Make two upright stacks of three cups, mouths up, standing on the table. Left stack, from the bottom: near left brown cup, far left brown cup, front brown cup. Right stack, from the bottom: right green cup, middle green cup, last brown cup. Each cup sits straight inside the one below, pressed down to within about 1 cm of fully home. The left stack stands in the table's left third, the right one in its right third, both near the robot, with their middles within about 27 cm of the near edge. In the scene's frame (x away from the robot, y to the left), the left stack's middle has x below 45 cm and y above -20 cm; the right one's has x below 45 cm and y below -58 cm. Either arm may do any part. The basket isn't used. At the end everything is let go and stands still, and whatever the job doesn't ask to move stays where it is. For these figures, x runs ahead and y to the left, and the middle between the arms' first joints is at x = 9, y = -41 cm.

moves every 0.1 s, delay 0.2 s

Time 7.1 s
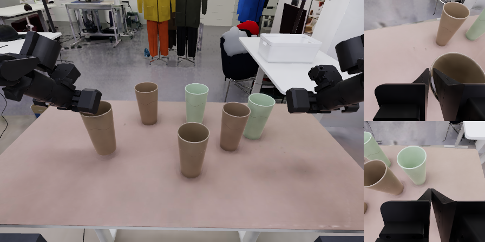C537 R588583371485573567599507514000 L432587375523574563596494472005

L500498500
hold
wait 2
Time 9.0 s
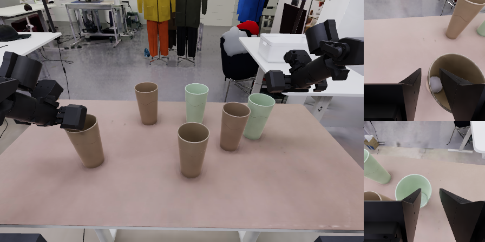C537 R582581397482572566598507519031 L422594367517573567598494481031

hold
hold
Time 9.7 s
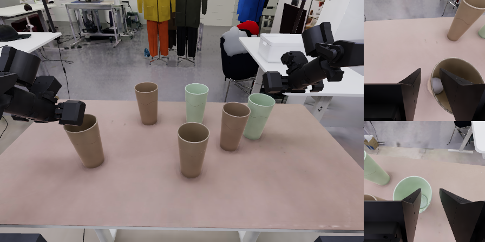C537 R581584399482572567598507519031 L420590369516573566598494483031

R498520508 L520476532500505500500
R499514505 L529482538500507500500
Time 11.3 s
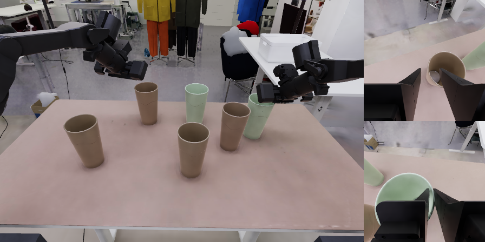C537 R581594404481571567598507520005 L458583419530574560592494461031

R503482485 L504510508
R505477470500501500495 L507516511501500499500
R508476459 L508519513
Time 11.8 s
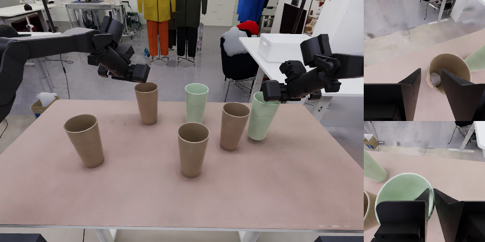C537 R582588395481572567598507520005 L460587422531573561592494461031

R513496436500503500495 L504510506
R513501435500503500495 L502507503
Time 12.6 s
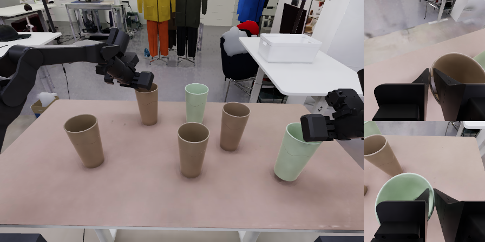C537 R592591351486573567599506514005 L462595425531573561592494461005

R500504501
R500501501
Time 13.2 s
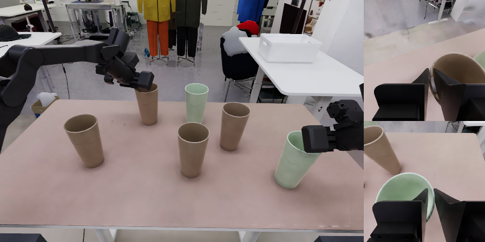C537 R592595349486572568599506514020 L462595425531573561592494461005

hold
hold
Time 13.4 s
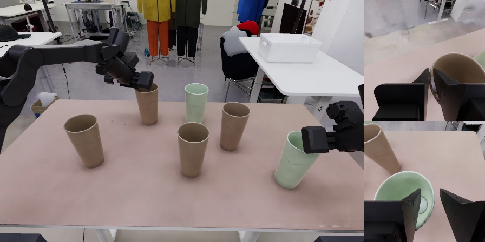C537 R592595348486572568599506513031 L462594425531573561592494461005

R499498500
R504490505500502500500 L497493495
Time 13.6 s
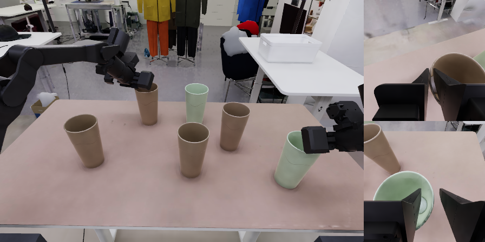C537 R592595348487572568599506513031 L462594425531573561592494461005

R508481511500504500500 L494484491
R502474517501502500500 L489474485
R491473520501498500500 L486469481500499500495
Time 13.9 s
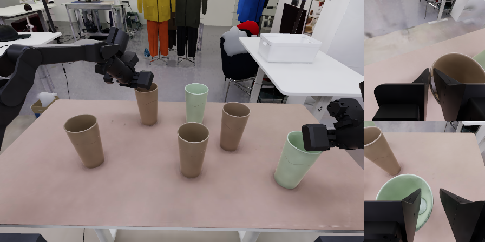C537 R593593350488572568599506511031 L461593424531573561592494461005

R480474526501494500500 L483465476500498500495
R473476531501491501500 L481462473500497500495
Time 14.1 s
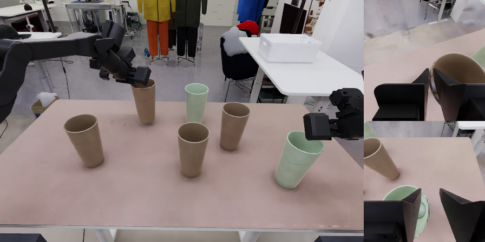C537 R594589352489572568599506510031 L460589422531573561592494461005

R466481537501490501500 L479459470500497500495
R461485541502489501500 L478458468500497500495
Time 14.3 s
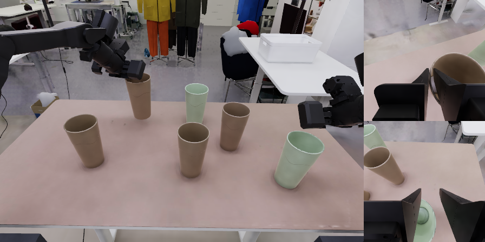C537 R589583359485571568599506515031 L455580416530573561592494462005

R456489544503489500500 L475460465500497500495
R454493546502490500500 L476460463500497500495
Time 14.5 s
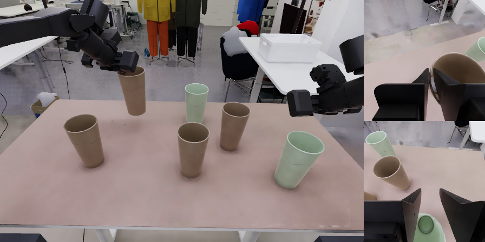C537 R581579367479571567597507523031 L451571410529573562593494464005

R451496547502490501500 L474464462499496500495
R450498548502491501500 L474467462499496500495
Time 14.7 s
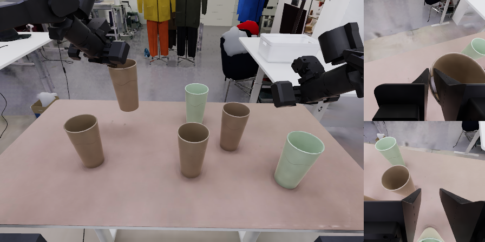C537 R575578373475570567596507528031 L448565405528573563594494465005

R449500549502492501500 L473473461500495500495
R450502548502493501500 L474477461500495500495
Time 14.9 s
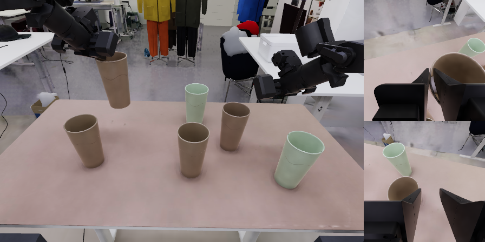C537 R562577385469569566593507536031 L441555396526573563595494469005

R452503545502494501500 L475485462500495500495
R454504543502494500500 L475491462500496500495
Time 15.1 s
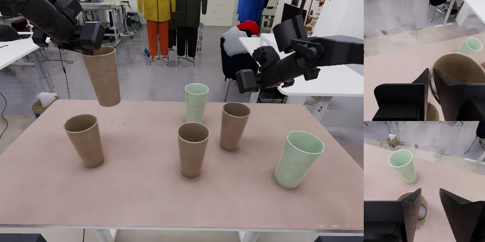C537 R552578395465568565591507541031 L436549388523573564596494472005

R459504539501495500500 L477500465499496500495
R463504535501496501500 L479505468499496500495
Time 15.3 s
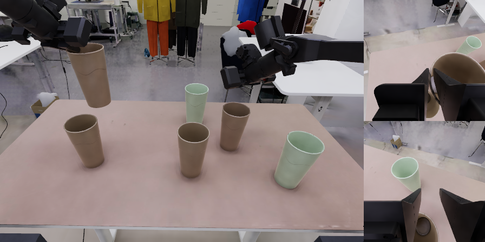C537 R545579402463567564589507544031 L432547382522573565596494474005

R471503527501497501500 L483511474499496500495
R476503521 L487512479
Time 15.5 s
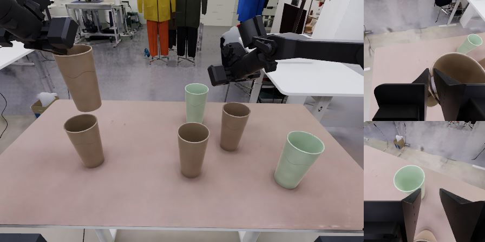C537 R534580412460566563587507549031 L426546374520573565597494478005

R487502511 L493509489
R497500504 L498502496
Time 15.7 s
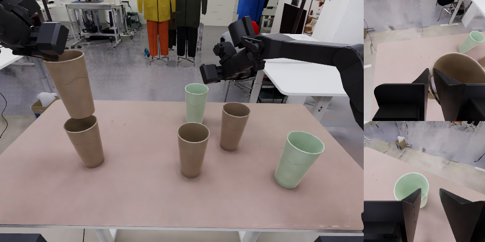C537 R528581417458566563586507550031 L423548369518573565598494480005

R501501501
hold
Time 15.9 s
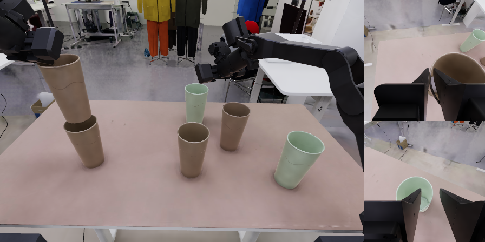C537 R526582418458566562586507551031 L422549367517573566598494481005

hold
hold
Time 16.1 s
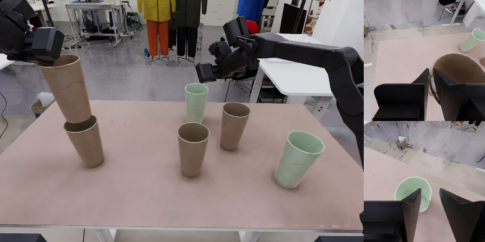C537 R526582419458566563586507551031 L422549367517573566598494481005

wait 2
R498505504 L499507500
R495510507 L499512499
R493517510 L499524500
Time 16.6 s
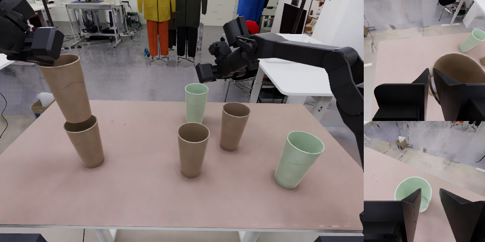C537 R526582419458566563586507551031 L422550367518573566598494481005

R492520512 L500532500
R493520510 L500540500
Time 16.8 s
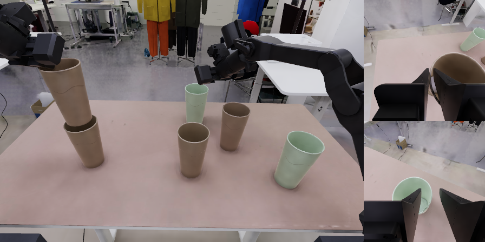C537 R525585421458566562586507551031 L421553366518573566598494481005

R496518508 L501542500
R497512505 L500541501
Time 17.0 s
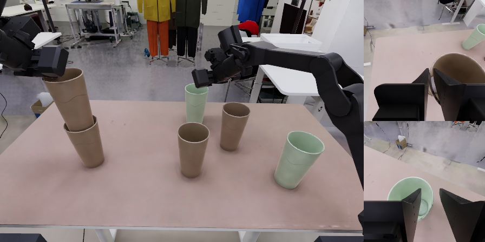C537 R523589423458566562586507551031 L421560366518573566598494481005

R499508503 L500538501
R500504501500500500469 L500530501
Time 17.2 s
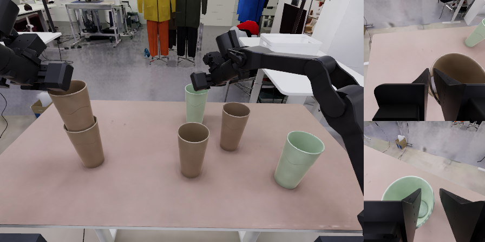C537 R523592424458566562586507551031 L421568366518573565598494481005

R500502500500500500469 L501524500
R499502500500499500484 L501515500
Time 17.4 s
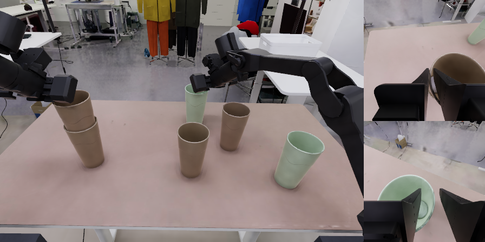C537 R522594424458566562586507551023 L421576366518573565598494481005

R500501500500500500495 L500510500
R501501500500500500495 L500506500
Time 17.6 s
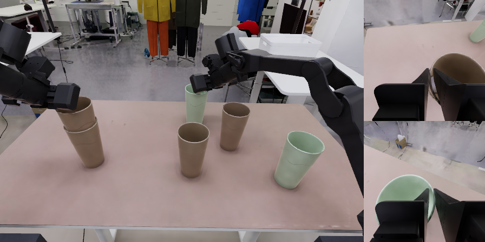C537 R522594424458566562586507551006 L422580366518573566598494481005

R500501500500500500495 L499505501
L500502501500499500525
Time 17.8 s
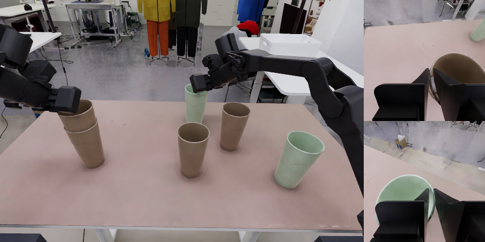C537 R522594424458566563586507551006 L422581366518573566598494481005

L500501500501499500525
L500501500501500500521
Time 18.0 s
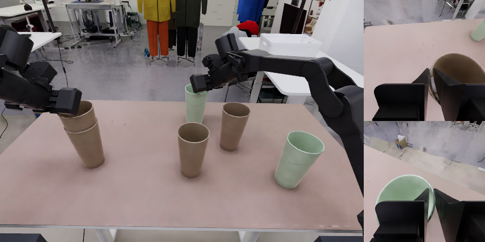C537 R522594424458565563586507551006 L422582366518573566598494481007

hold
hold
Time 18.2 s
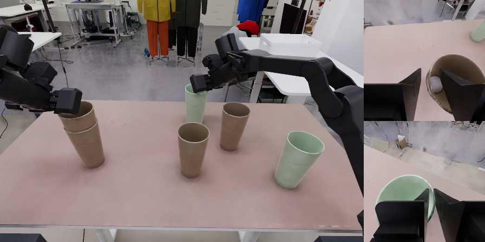C537 R522594424458565563586507551006 L422582366518573566598494481030

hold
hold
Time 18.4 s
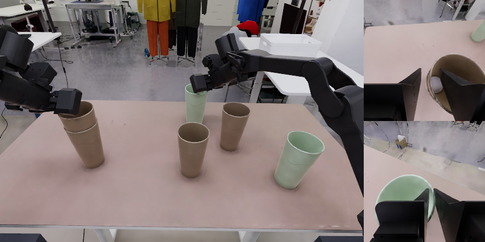C537 R522594424458565563586507551006 L422582366518573566598494481030

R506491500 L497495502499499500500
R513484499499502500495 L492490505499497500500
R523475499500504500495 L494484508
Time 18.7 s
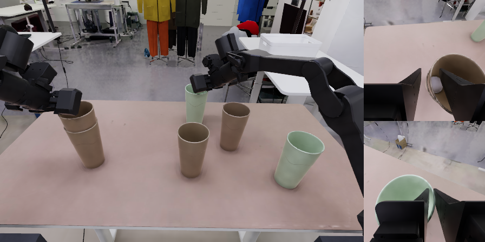C537 R522594424458565563586507551006 L422582366518573566598494481030

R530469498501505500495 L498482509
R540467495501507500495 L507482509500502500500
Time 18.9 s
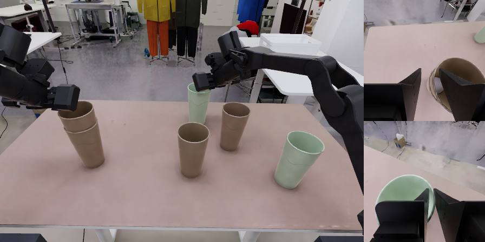C537 R526591424459567562587507549006 L420580368516573566598494484030

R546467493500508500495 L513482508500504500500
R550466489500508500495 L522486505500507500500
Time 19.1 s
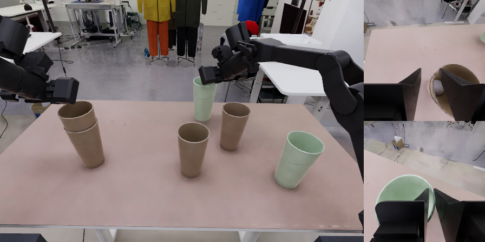C537 R532585424461566564588507546006 L420576370516573566598494484030

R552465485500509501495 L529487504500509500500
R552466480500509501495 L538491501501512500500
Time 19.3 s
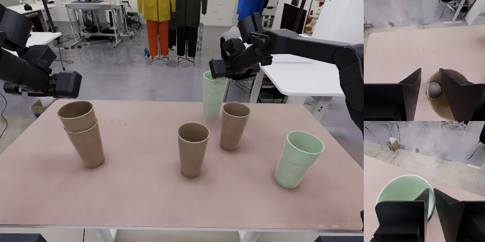C537 R539580423464566566590506542006 L422574371517573566598494482030

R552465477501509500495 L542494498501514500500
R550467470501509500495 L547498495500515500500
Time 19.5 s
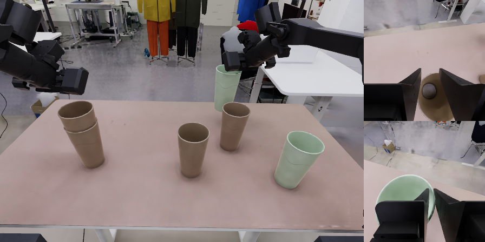C537 R553572420470567568593507535006 L430571372523573564596494474030

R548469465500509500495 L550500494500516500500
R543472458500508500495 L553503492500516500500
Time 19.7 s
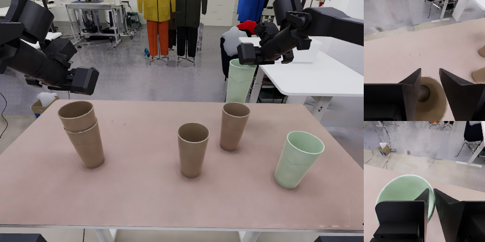C537 R561566417473566570595507530006 L436570371527573563594494466030

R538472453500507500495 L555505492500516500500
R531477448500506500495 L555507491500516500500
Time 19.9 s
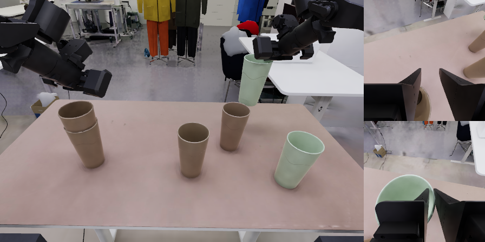C537 R573559408478566572597507523006 L449570370536573558588494454030

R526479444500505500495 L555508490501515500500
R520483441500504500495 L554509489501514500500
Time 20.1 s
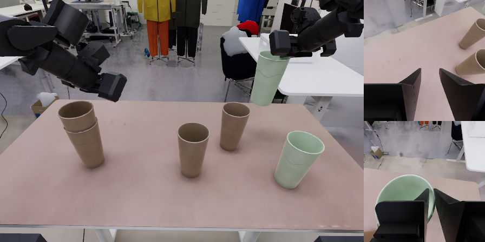C537 R580553398482566573598507518006 L460572368542573554583494444030

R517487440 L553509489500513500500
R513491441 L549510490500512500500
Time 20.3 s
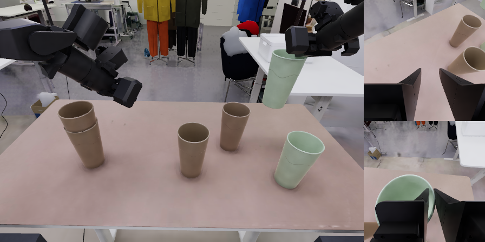C537 R585549387484567573599507515006 L471574366547573549576494436030

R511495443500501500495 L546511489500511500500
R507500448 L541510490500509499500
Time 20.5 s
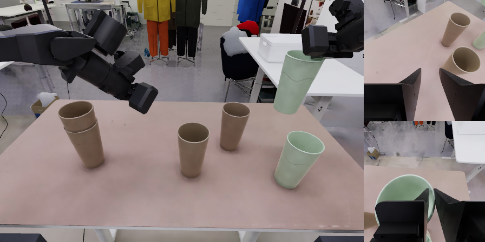C537 R589546375486567573599506513006 L481576364551573545571494429030

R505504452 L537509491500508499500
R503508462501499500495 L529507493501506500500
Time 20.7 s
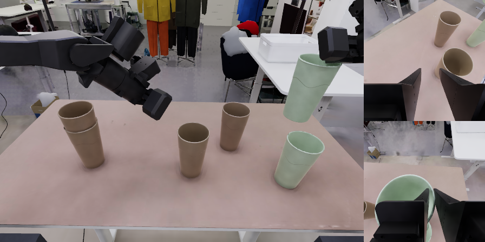C537 R590546364486567573599507513006 L490578362554573541565494424030

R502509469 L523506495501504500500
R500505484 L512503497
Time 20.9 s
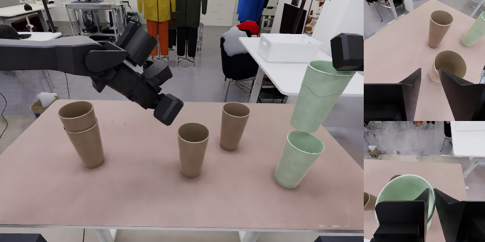C537 R591547355486567573599506513006 L497580360557573538561493421030

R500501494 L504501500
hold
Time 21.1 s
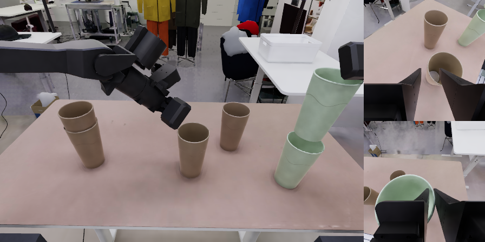C537 R592549350485566573599506514006 L501581359558573537559494419030

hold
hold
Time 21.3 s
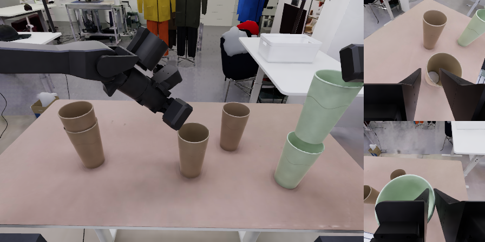C537 R592549349485566573599506514006 L501582359558573537559494419030

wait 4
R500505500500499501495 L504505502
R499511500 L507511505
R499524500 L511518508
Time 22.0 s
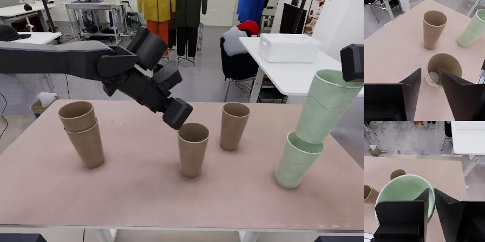C537 R592549349485566574599506514006 L501582359558573537559494419030

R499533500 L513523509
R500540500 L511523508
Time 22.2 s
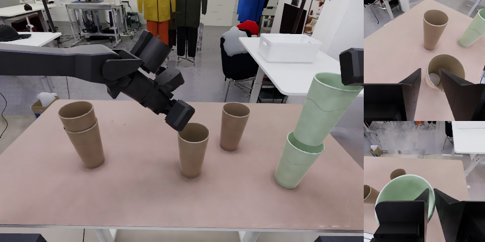C537 R592552349484566574599507515006 L503584360558573537559494419030

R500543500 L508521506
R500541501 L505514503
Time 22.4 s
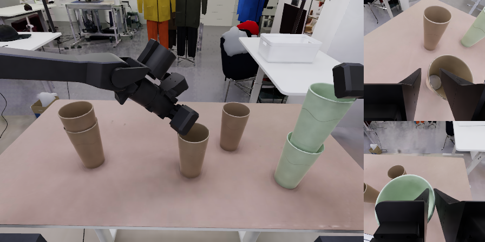C537 R592559349484566573599507515006 L506589362558573537559494419030

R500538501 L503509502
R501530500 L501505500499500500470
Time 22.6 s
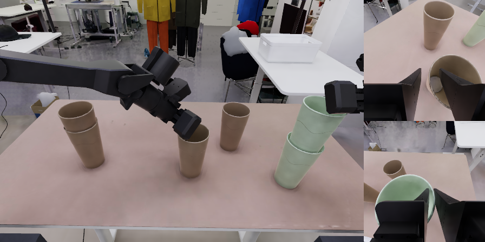C537 R591568349484566573599507515006 L507593363558573537559494419030

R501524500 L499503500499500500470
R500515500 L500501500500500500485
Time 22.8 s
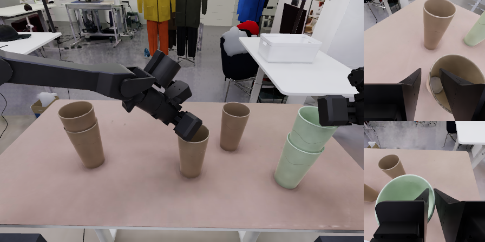C537 R592575349484566573599507515006 L508594363558573537559494419023

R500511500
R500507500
